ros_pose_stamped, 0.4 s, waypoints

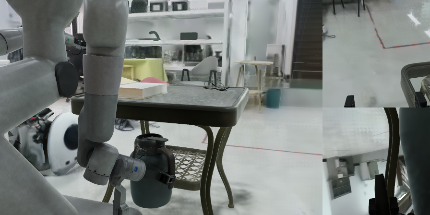R 75 -354 144, 82 -39 -42, 47 88 11, 15. L 571 215 535, 96 -16 -23, -16 -99 3, 70. Camera -695 -595 500, 93 32 -18, 33 -95 0
right_pose: {position: {x: 0.0746, y: -0.3543, z: 0.1437}, orientation: {x: 0.234, y: 0.811, z: -0.085, w: 0.530}}
right_gripper: {position: 0.0149}
left_pose: {position: {x: 0.5710, y: 0.2153, z: 0.5355}, orientation: {x: 0.782, y: -0.053, z: 0.618, w: 0.063}}
left_gripper: {position: 0.0704}

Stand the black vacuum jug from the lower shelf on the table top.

right_pose: {position: {x: 0.0648, y: -0.4633, z: 0.2744}, orientation: {x: 0.075, y: 0.842, z: 0.012, w: 0.534}}
right_gripper: {position: 0.0000}
